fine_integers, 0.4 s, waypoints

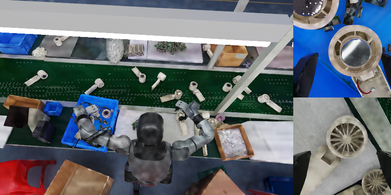R 293 -202 76, 10 18 -98, 83 -56 -2, 78. L 202 428 61, 7 0 -100, -73 -69 -5, 73. Camera -189 15 1108, 50 3 -87, 10 -100 2
29293,-20248,7603,-26639,-14080,-2651,7781,20172,42783,6116,-28631,12340,-984,7345

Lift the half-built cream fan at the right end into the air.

30450,-19252,4319,-26838,-13778,-3014,7764,20190,42773,6143,-28629,12338,-1012,7452
